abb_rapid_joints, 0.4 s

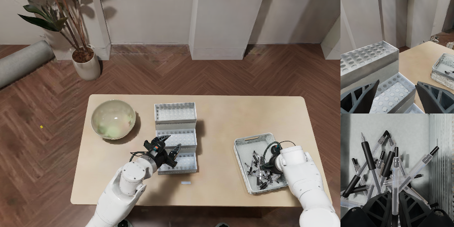R joints 7 -39 -46 -58 96 43 19, 517 -426 53, 22 6 -97, 24 -97 0, 9. L joints 66 -68 -66 -117 -39 58 6, 522 20 279, 75 -52 -41, -57 -82 0, 50. Camera 68 8 1300, 50 2 -87, 6 -100 0
T_ROB_R: MoveAbsJ [7.3,-38.7,-45.6,-58.2,95.5,42.9,19.2], vmax, fine, tool0;
T_ROB_R: g_MoveTo 8.5;
T_ROB_L: MoveAbsJ [66.4,-67.8,-65.9,-116.6,-38.6,58.3,5.6], vmax, fine, tool0;
T_ROB_L: g_MoveTo 50.2;

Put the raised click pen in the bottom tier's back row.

T_ROB_R: MoveAbsJ [22.3,-33.8,-48.6,-71.0,98.3,50.9,9.9], vmax, fine, tool0;
T_ROB_R: g_MoveTo 0.0;
T_ROB_L: g_MoveTo 50.1;
